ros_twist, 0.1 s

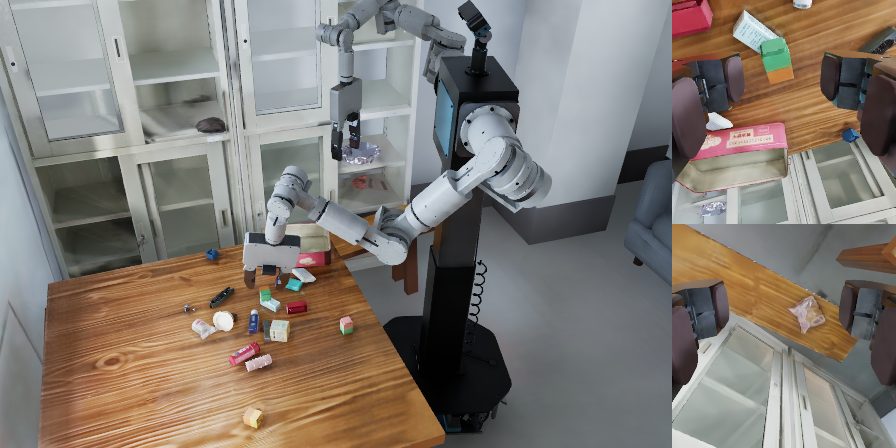R 354 -439 231, 0 -1 -100, 65 76 -1, 101. L 645 213 113, 16 -41 -90, 99 2 16, 74. Base. Camera 488 1724 1367, -4 -82 -56, -100 4 0

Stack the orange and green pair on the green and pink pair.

right_twist: {linear: {x: 0.000, y: 0.000, z: 0.000}, angular: {x: 0.00, y: 0.00, z: 0.00}}
right_gripper: {position: 0.101}
left_twist: {linear: {x: -0.007, y: 0.034, z: -0.038}, angular: {x: -0.13, y: 0.47, z: 0.42}}
left_gripper: {position: 0.074}
cmd_vel: {linear: {x: 0.003, y: 0.000}, angular: {z: 0.00}}
